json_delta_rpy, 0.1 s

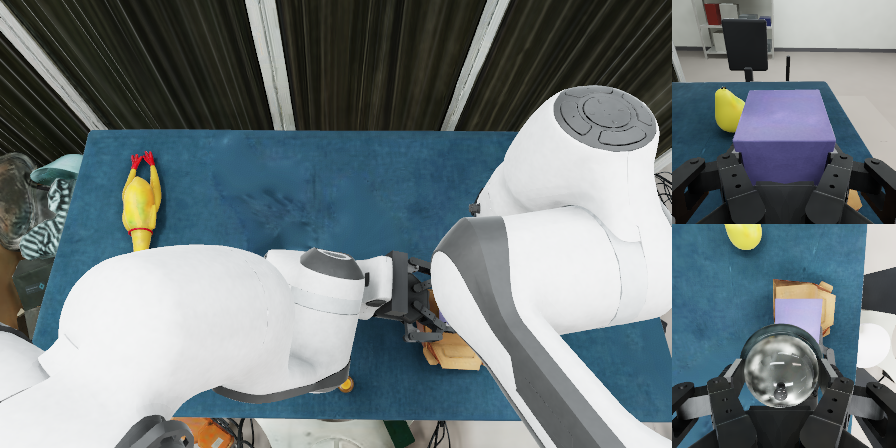R 414 -170 295, -1 -1 -100, -100 0 1, 63. L 388 -176 134, -3 -94 -35, -100 2 2, 60. Camera 215 13 890, 38 2 -92, 4 -100 0

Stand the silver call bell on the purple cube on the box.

{"right": {"grip": 0.27}, "left": {"grip": 0.23}}
